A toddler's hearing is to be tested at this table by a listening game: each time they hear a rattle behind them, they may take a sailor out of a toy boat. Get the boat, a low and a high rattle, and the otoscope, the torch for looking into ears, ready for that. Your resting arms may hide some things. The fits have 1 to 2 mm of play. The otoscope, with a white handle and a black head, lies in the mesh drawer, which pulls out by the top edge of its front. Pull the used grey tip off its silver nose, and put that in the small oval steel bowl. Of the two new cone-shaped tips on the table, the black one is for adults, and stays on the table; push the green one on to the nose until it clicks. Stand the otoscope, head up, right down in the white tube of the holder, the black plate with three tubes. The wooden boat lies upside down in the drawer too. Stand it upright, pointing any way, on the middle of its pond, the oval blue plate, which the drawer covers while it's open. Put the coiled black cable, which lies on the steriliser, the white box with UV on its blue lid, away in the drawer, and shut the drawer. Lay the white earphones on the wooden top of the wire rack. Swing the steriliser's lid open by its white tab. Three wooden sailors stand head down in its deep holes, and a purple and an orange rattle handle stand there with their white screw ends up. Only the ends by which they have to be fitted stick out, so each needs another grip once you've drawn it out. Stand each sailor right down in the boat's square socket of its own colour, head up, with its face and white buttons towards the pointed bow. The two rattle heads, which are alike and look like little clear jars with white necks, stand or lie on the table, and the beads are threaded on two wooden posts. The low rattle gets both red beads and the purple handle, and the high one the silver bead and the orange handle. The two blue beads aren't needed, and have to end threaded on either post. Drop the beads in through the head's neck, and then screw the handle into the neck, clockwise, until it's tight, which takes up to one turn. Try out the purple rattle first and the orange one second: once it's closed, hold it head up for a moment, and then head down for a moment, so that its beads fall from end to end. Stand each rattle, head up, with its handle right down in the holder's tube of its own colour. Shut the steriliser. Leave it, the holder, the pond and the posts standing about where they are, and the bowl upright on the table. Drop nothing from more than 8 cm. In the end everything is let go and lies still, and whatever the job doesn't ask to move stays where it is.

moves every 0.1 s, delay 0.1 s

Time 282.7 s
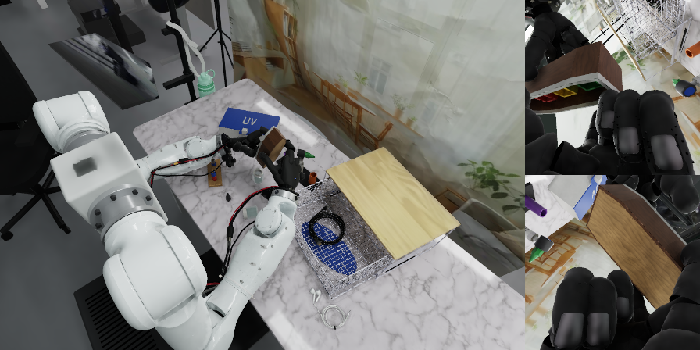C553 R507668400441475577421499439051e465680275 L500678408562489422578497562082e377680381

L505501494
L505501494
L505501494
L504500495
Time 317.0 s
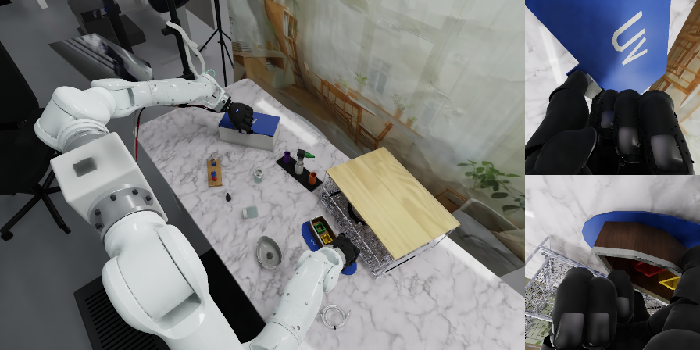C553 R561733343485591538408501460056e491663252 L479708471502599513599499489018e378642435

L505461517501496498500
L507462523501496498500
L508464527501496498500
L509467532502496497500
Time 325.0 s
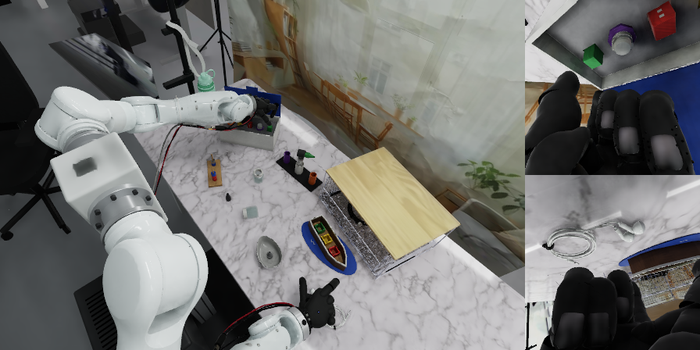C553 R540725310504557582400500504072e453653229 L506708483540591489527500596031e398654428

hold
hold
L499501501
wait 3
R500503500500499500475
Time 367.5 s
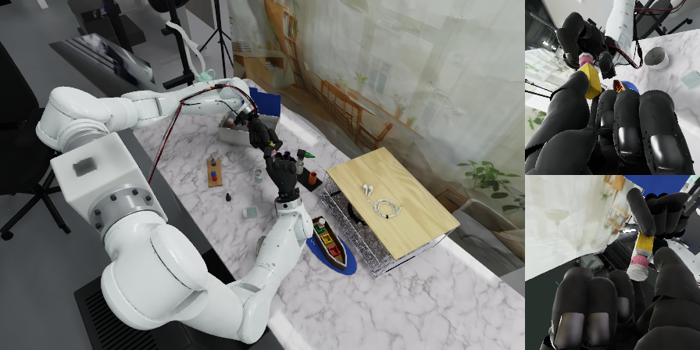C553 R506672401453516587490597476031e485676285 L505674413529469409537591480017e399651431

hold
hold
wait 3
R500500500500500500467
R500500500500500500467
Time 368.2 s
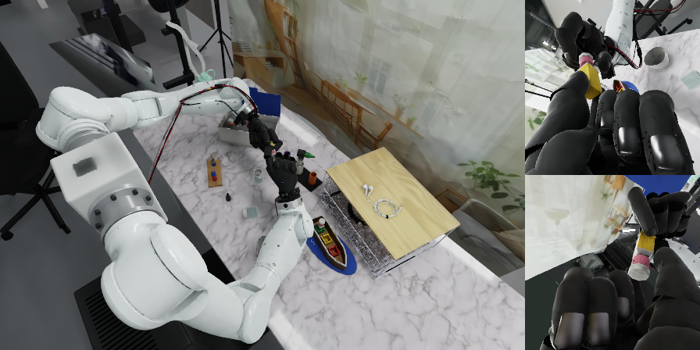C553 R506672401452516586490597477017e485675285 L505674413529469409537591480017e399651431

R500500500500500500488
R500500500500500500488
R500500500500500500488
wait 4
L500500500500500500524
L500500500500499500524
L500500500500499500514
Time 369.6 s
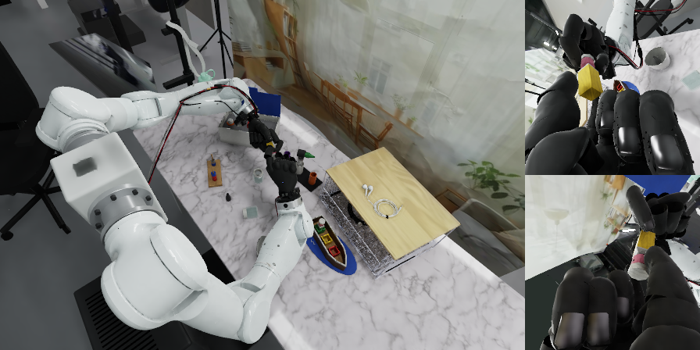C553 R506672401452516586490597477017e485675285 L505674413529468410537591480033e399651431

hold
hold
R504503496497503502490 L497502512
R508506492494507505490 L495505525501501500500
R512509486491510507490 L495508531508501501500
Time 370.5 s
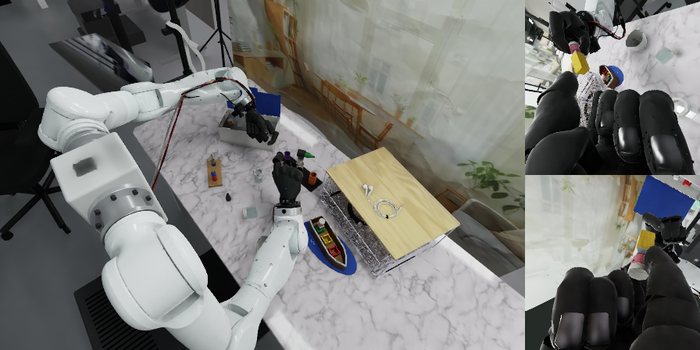C553 R514677395468528590471588462017e477677272 L501680427528488405533594498033e401645434

R515510481488512509490 L494510525519502502500
R515509482489513508490 L494509524519502502500
R514509482489513508490 L495509524519502502500
R515510482489513509490 L495509523519502502500
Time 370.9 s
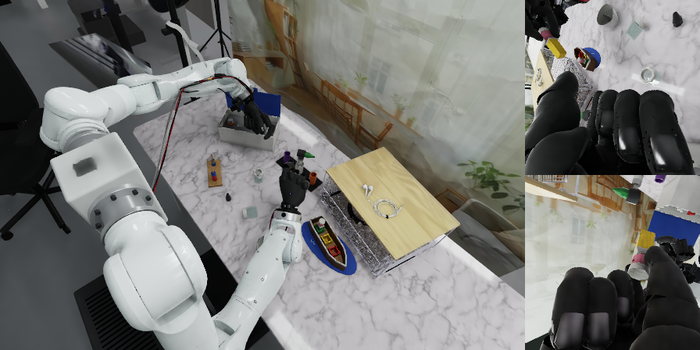C553 R521682389480542589453575454017e470676264 L498685438525517405529593524033e399640437

R515510482489513509490 L494509524518502503500
R515509483488513509490 L494509523518502503500
R515509483489513509490 L494509524519502502500
R515507483489513508490 L494510523519503502500
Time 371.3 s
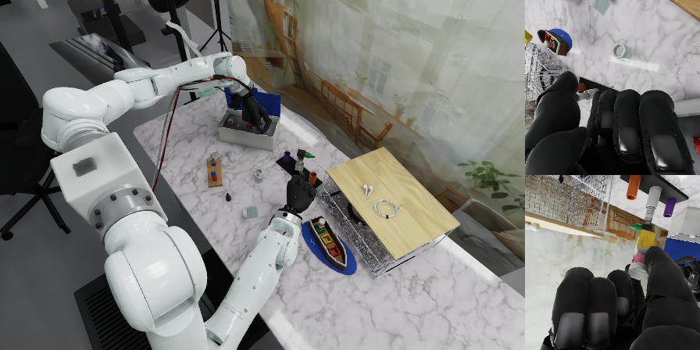C553 R529687381492557581433558453017e464676260 L495690449521546414525582551033e398636439

R515509483489512508490 L494511523519502503500
R515508484489512508490 L494510522518502503500
R516509484489513509490 L494510522518502503500
R516507485489513508490 L494511523518502503500
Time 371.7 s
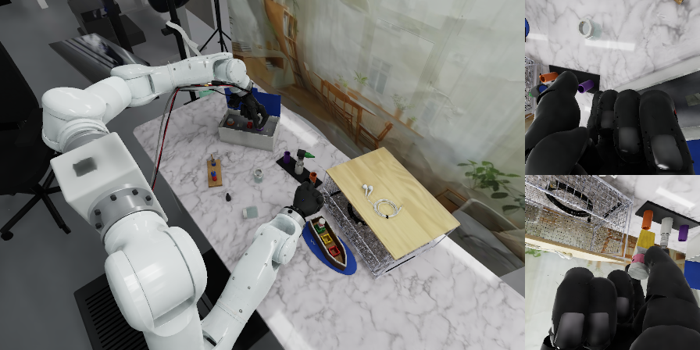C553 R535693374497571570419539457017e463676261 L492695460516569430523567571033e396634440

R517506485489513508490 L494511522518503503500
R517506486489513508490 L494511523518502503500
R518507486489513508490 L494511523519502503500
R517507486489512508490 L493512522519502503500e496505499
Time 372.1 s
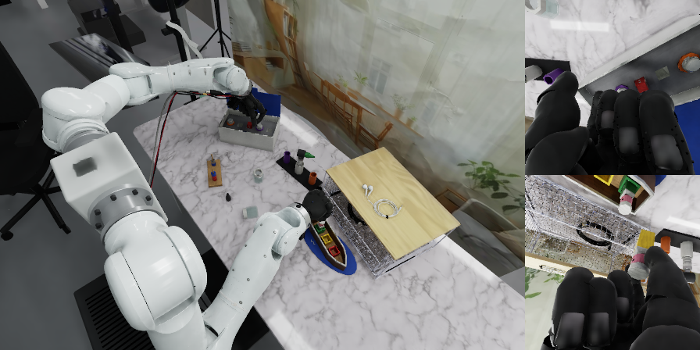C553 R542697367500583556408522469017e464678267 L489700470511587451522546586033e395633440

R517508486489512508490 L493512521518502503500e497506498
R517508487489513508490 L493514520517502503500
R517508487489513508490 L493514521518502503500
R516510488490512508490 L493515521518502503500
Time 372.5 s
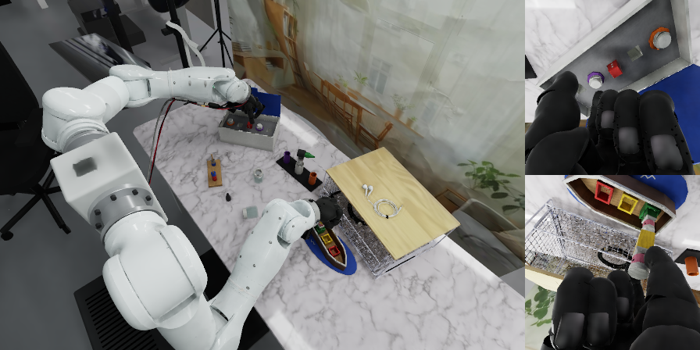C553 R549701361499591541401506484017e470679275 L487704481506597477523521595033e394635440

R516511488490511507490 L493515521517502504500
R510506494494506504490 L496510510509502503500
R506509498497503502490 L498507505505501501500
R504516497497503502490 L499505507507501501500
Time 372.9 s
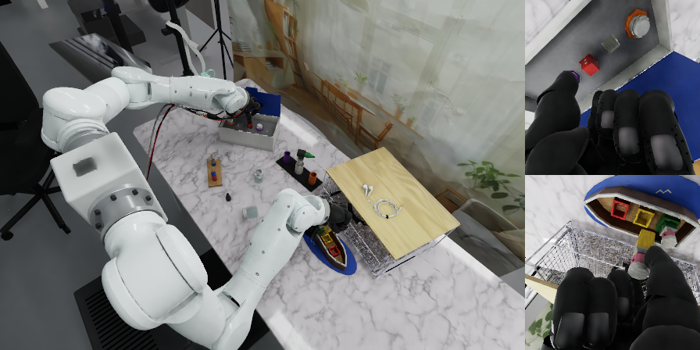C553 R553705357497595532400499494017e474679281 L484707487502600494525505597033e394636439

R503518497497503503490 L497507506507501502500
R502510499 L499505502503501501500
R501507500 L500503499
R500508500 L501501499
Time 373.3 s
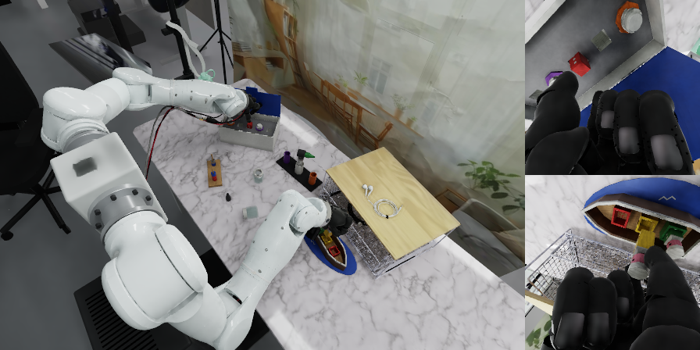C553 R554710357496595529400496497017e475679282 L483709489501600500525500597033e394637439

R499510499 L501501499
R498510499 L501501498
R498510499 L502501498
R498510500 L502501498
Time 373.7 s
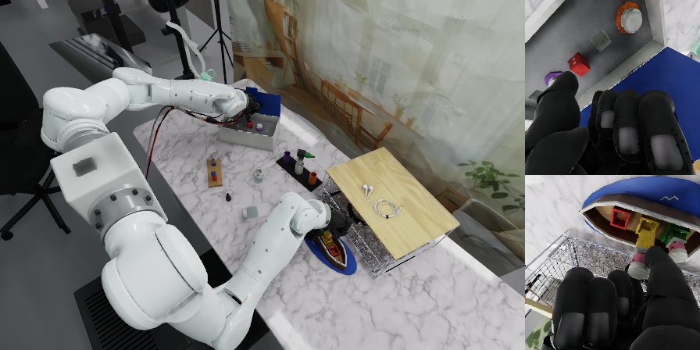C553 R555713357496595529400497497017e474679282 L483709489501600500525500597033e394637439

R498510500
R498506500
R498503499
R499502500
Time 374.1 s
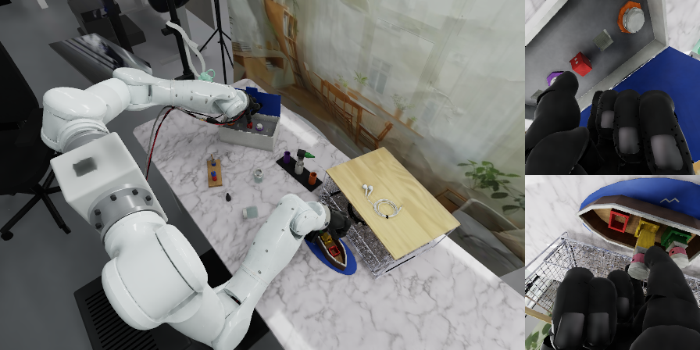C553 R555715357496596529400497497017e474679282 L484709489501600500525500597033e394637439

R499502500
R499502500
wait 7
R500503500498501499490
R500506500497502499490
R499505501
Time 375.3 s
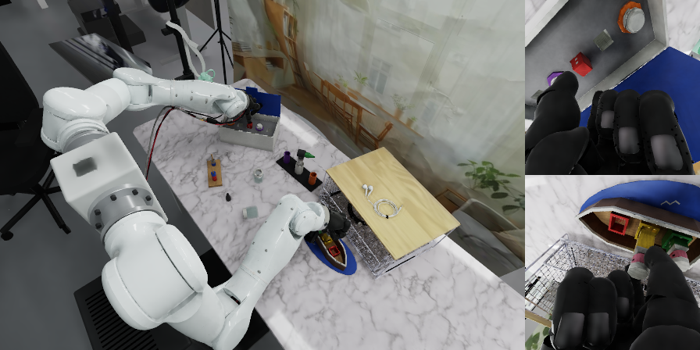C553 R554716356496596528400497498017e473679282 L484709489501600500525500597033e394637439

R501502501
R502503501
R501504501
R501505501
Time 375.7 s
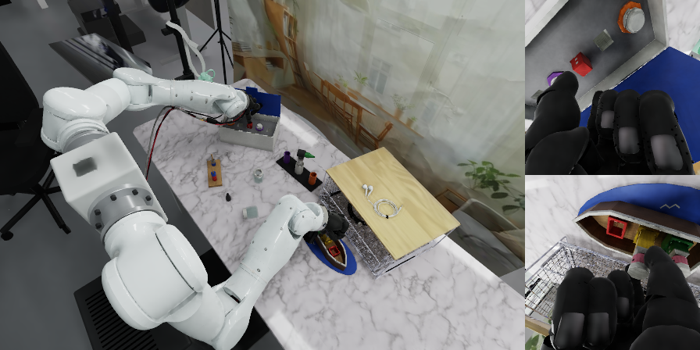C553 R554718356497596527400497499017e473679283 L484709489501600500525500597033e394637439

R500507501
R500500500
R500500500500500500490
hold
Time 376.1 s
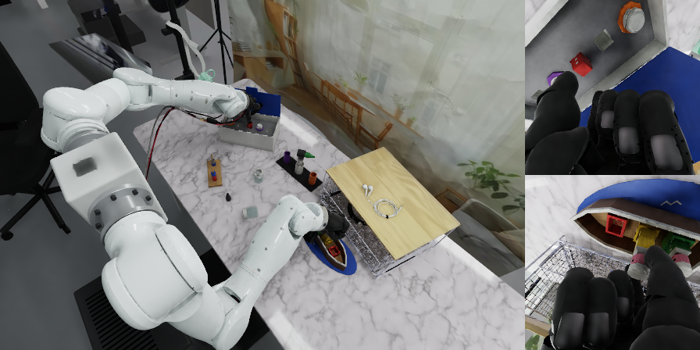C553 R555719357497596528400498499017e473679283 L484709489501600500525500597033e394637439

hold
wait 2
R500499500
R500497500
R500497500498500501490
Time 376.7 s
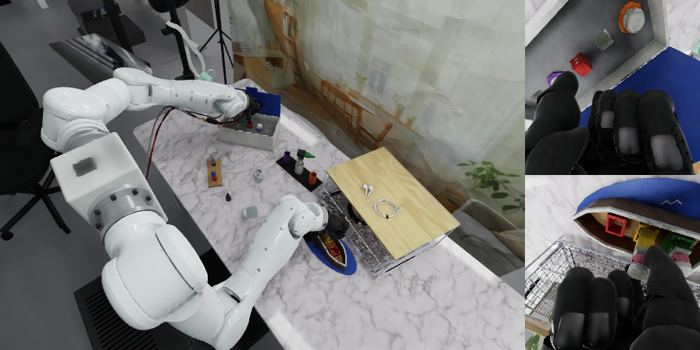C553 R555719357497596528400498499017e473679283 L484709489501600500525500597033e394637439

R500497501497500501490
R502499502
R502501502
R502503501
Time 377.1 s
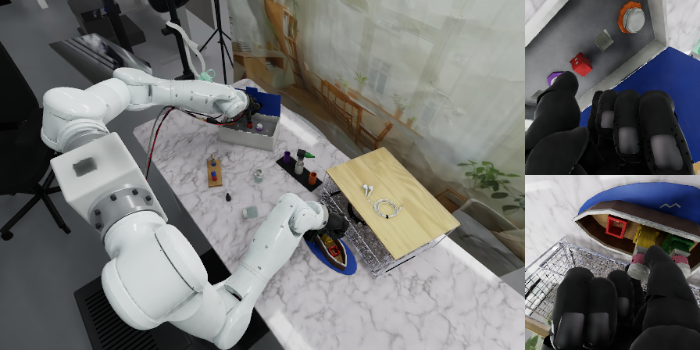C553 R555719357497597525400497499017e474679284 L484709489501600500525500597033e394637439

R501506500
R500500500
R500500500500500500490
hold
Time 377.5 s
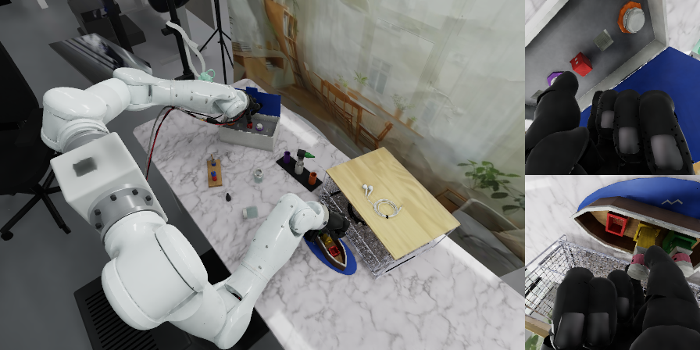C553 R555719357497597526400497499017e474679284 L484709489501600500525500597033e394637439

hold
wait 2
R500499500
R500497500
R499497499
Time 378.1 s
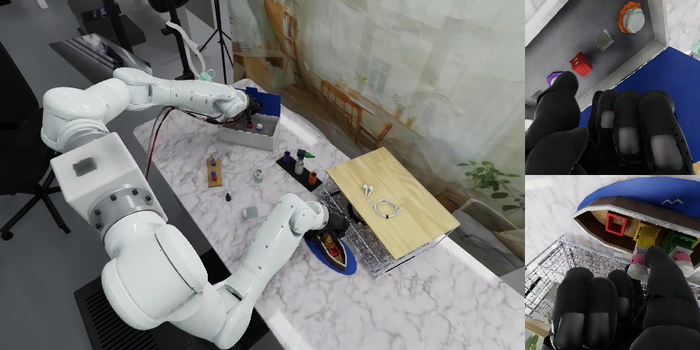C553 R555719357497597526400497499017e474679284 L484709489501600500525500597033e394637439

R498496498501501500490
R499499498
R500502499
R501504500
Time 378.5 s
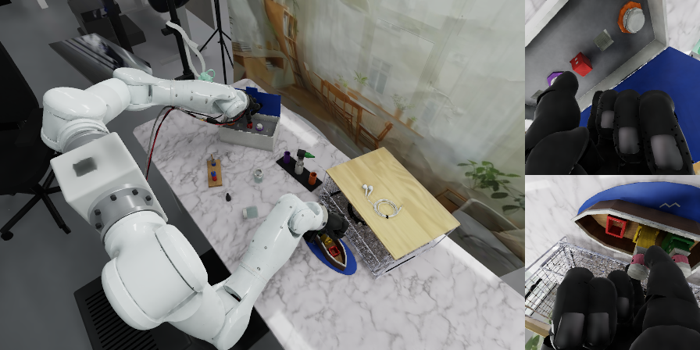C553 R555719357497596527400497500017e473679284 L484709489501600500525500597033e394637439

R500506500
R500500500
R500500500500500500490
hold
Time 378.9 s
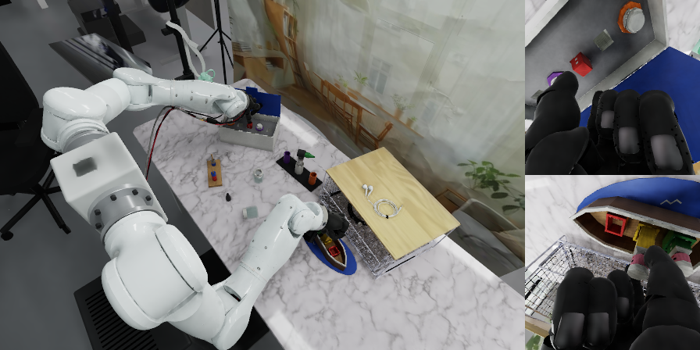C553 R555719357498596527400498500016e473679284 L484709489501600500525500597033e394637439

hold
hold
hold
R499498499501500498490
R499496499502500496490
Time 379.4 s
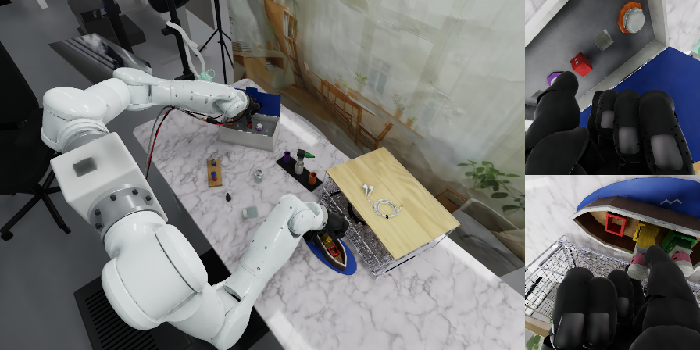C553 R555719357499596528400499500016e472679283 L484709489501600500525500597033e394637439

R499496499502500492490
R499496499503500490490
R498498499502500494490
R500498499
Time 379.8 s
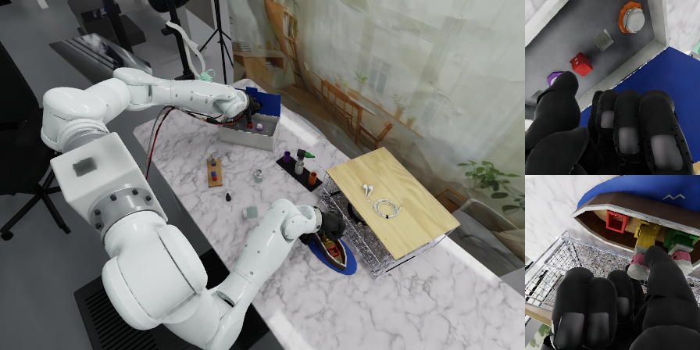C553 R554718357508595531400508500016e469680281 L484709489501600500525500597033e394637439

R502497500
R502497501
R501497501
R501497500
R501497500
hold
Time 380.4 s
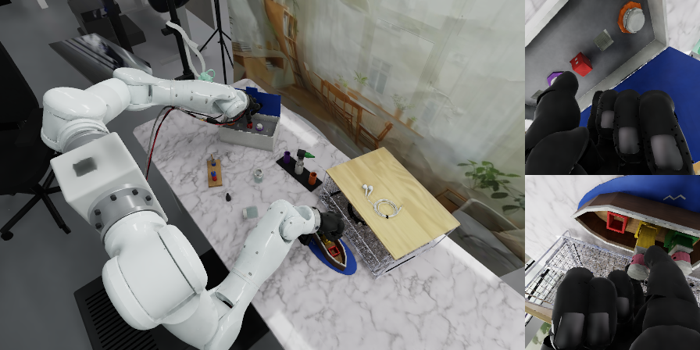C553 R554718357509595531400509500016e469680280 L484709489501600500525500597033e394637439

hold
hold
R501502500
R501504500
R501507500
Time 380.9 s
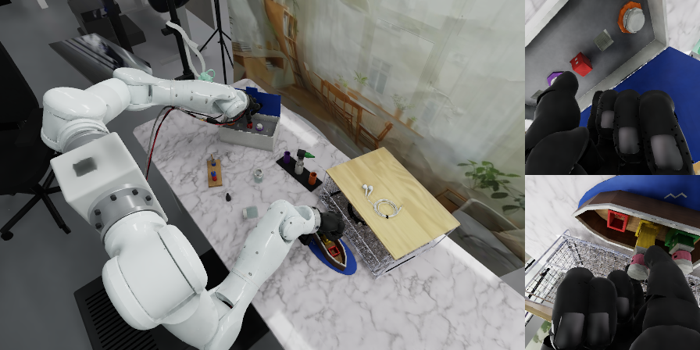C553 R554718357509594531400510500016e469680280 L484709489501600500525500597033e394637439

R500508500
R499508501
R499509500
R499507500
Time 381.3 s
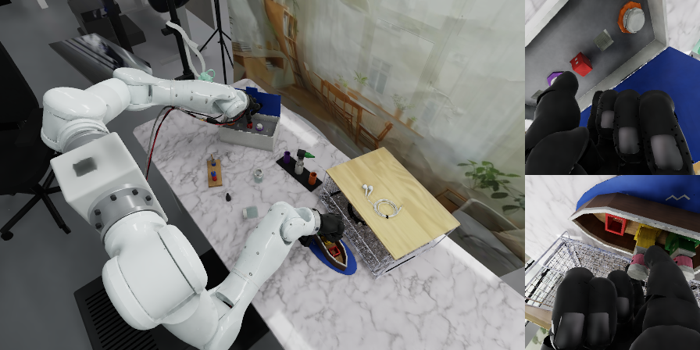C553 R555721357510594531401510500016e469680280 L484709489501600500525500597033e394637439

R499507500
R499508501
R498507500
R498507500
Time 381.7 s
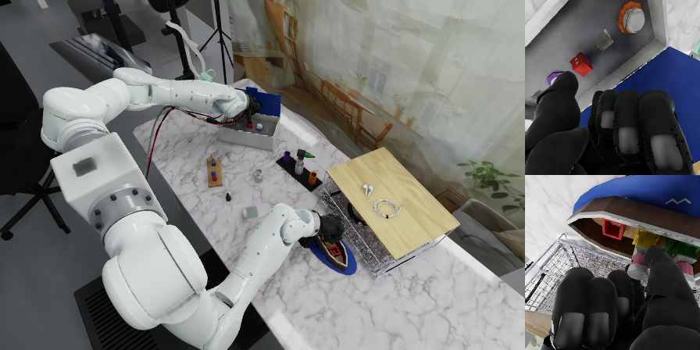C553 R555723357510595531401510500016e468680280 L484709489501600500525500597033e394637439

R499508501
R499508501
R499504500
R498503500
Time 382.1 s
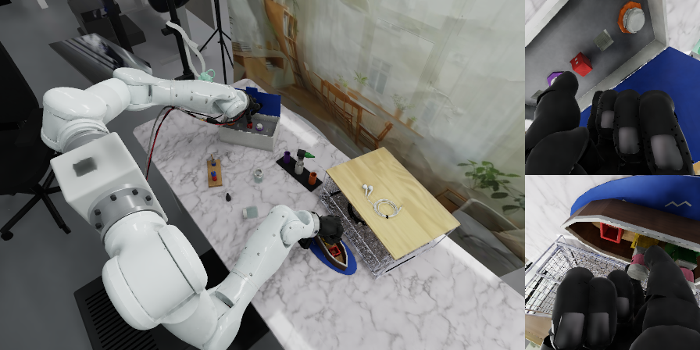C553 R555724357510594531401511500016e468680281 L484709489501600500525500597033e395637439

R500500500500500500490
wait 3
L499509499
L498516499
L497515498
L499512499
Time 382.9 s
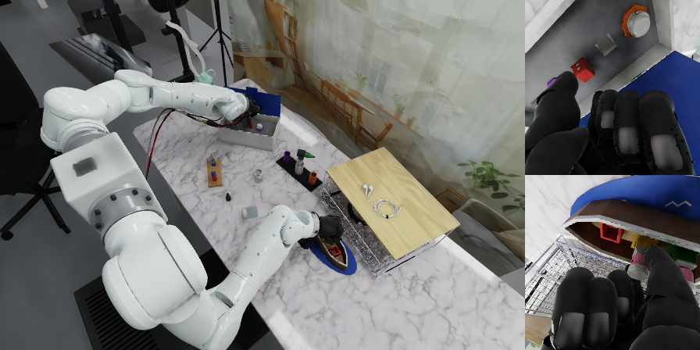C553 R555724357510594531401511500016e468680281 L483713488500600500525500597033e395638438

L500511499
L500510499
L500506500
L500505500
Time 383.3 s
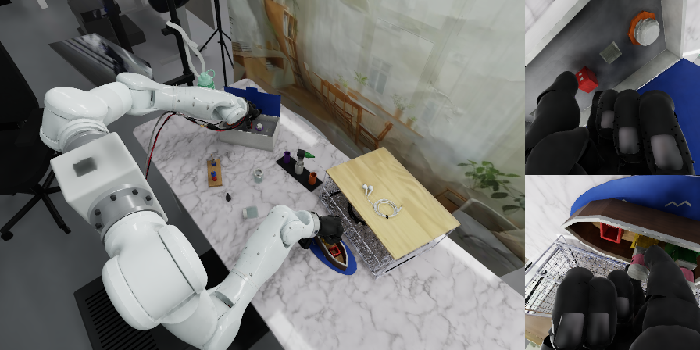C553 R555724357510594531401511500016e468680281 L483717488500600500525500597033e396640437

L500506500
L500508500
L501508500
L501505500
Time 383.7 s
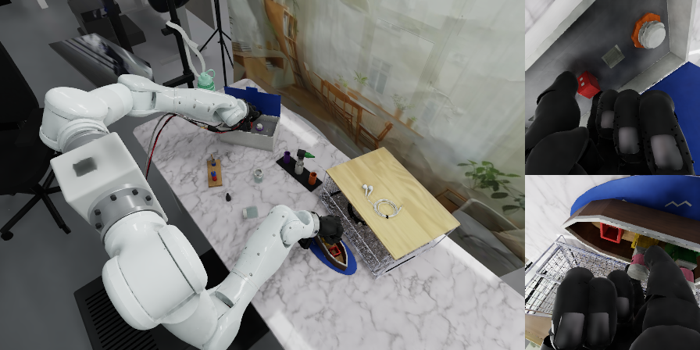C553 R555724357510594531401511500016e468680281 L483720488500600500525500597033e396641436

L500502500
hold
hold
hold
R500500500500500500518 L500500500500500500465
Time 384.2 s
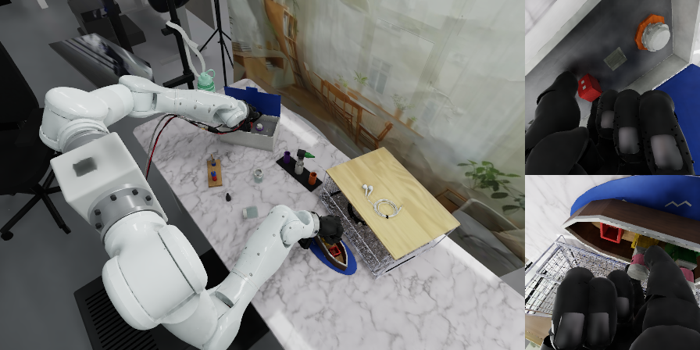C553 R555724357510594531401511500016e468680281 L483720488500600500525500597033e397642436

R500500500500500500518 L500500500500500500465
R500500500500500500511 L500500500500500500488
L500500500500500500488
L500500500500500500488
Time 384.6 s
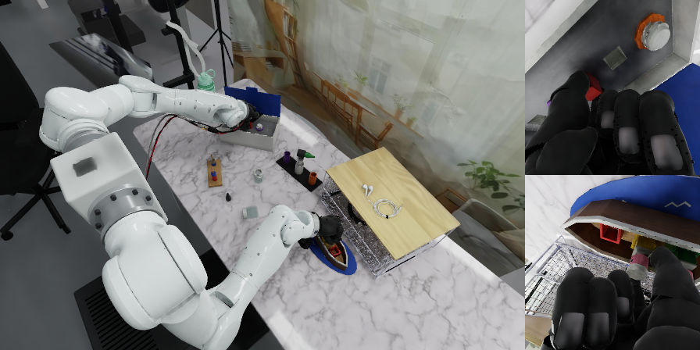C553 R555725357510594532401510500026e468680280 L483720488500600500525500597016e397642436

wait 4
R500487500
R500473500
R497470507504498504500 L500488500
R494474512508497508500 L500475500
R493478513511497511500 L501466501
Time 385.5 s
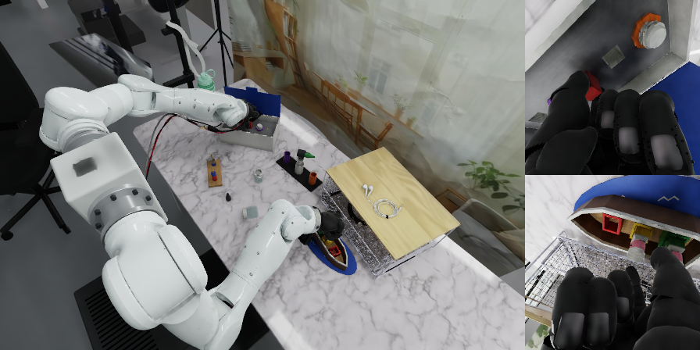C553 R553717358504594534400505498026e469680280 L483718488500600500525500597016e396641437

R492482515512497513500 L501464501
R492483515511497513500 L501462499501501498490
R492484514511497513500 L501461497501501497490
R497488509508499508500 L501473498
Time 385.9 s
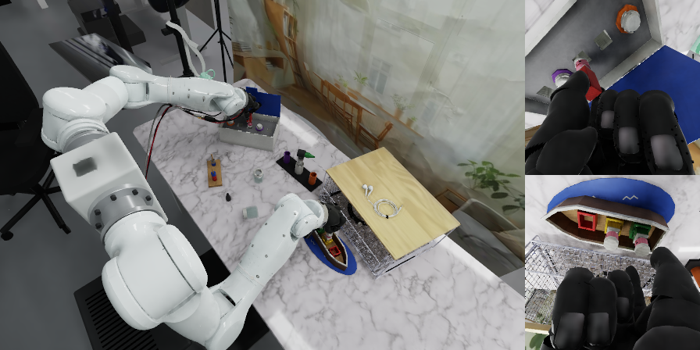C553 R547710365480585549402483491026e471680283 L483702486501600499527500596016e391635439

R496488510508499508500 L504482487501504491490
R490487515511497513500 L505487474500507485490e469507497
R491484516512497514500 L502491469500508484490e465510494
R492484515512497514500 L502493468499508484490
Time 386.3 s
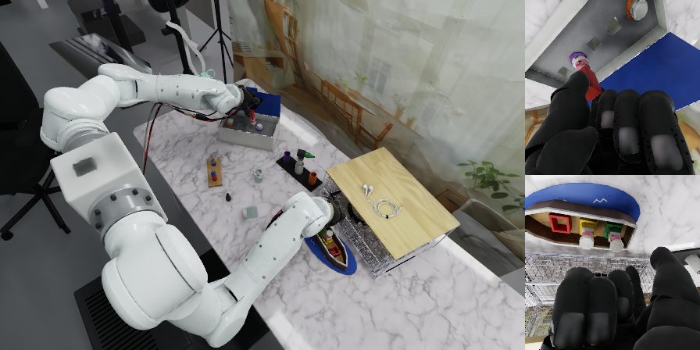C553 R543705370465573559407468484026e472680287 L486695478520598500534493594016e382635439

R491485515512497514500 L502493467499508484490
R492485515511497514500 L502493468500508484490
R491486515511496514500 L502493468500509485490
R491485516512497514500 L502494468500509485490
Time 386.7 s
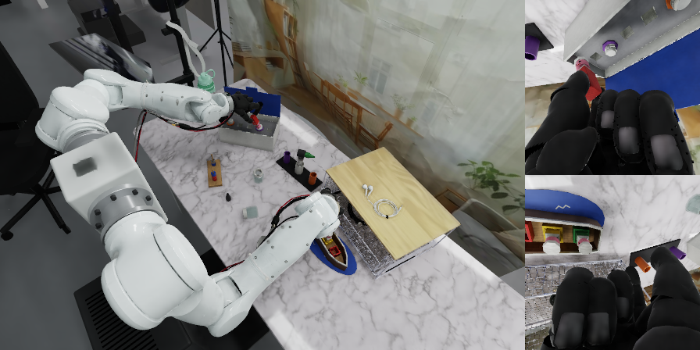C553 R538700377447553566417452472026e474679292 L489691465543590496543483589016e372637436

R491486516512497515500 L502493468500508484490
R491486516512496515500 L502494467500508485490
R491487515512497514500 L503494468500508485490
R490487516512497514500 L504493468499508484490
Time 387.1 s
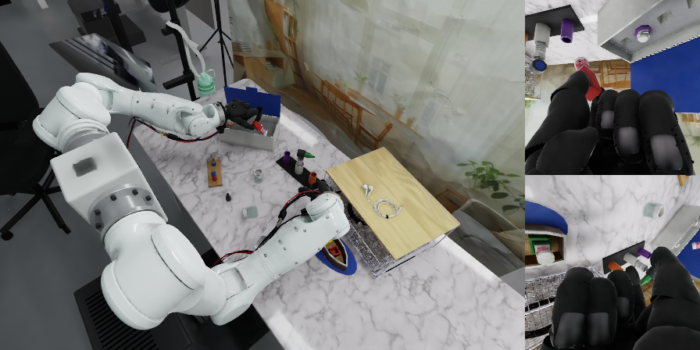C553 R533694383434528570431441459026e475678297 L492687451563578491548471583016e366639433

R489487516511496515500e507497508 L503494468499508485490
R490486516511496515500e508497506 L504494467499509485490
R491488515511497515500 L505493467500509484490
R490488516511497515500 L505494468500508484490e500520488
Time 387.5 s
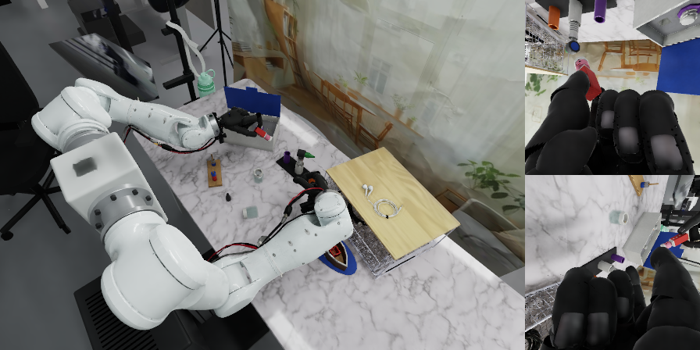C553 R528689389427504569446435447026e477677301 L494683440576563483550460577016e364642431

R489487517512496515500 L505496467499508485490e502522487
R489486517512496515500 L505495469499508484490
R489487516511497515500e505497505 L505494469499508484490
R490488515511497513500e505498503 L505495471499507486490
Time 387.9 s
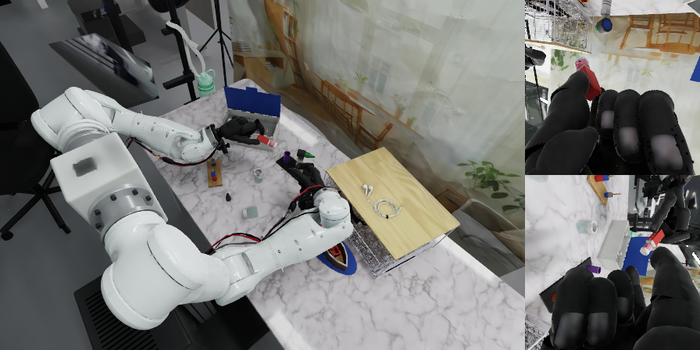C553 R522682396426472562466436431026e477675306 L497679425587540472548446569016e366651426

R493496509506497508500 L504498481500505492490
R496496507504498505500 L504498485500504493490
R497494506504499505500 L503496485500504491490
R497494505504499505500 L504496485499504492490
